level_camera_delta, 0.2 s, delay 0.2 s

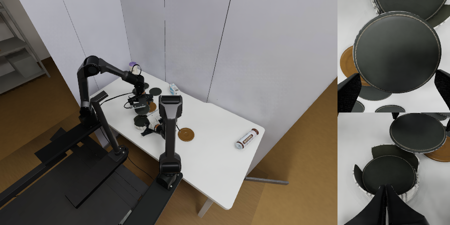R -140 842 657, -63 49 61, 70 0 72, 0. L -186 809 804, -9 98 17, -95 -3 -32, 97. Camera 890, 0 74 67, 100 0 0

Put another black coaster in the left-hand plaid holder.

R500500500500500500500 L501498469510517500483
